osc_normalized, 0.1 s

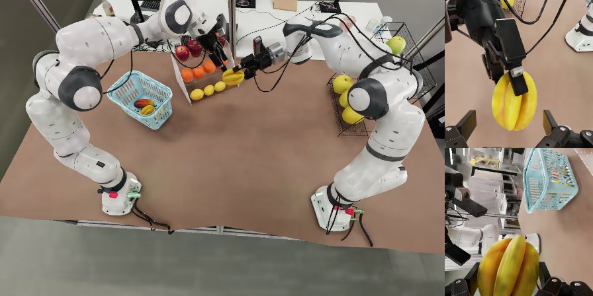R 463 -15 360, -43 86 -27, 22 -19 -96, 73. L 471 33 409, -16 -57 -81, -98 -3 21, 87. Camera -286 2 1112, 44 2 -90, 7 -100 1

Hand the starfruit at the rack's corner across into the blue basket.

[0.000, 0.000, 0.000, 0.000, 0.000, 0.000, 0.26, 0.000, 0.000, 0.000, 0.000, 0.000, 0.000, -0.94]
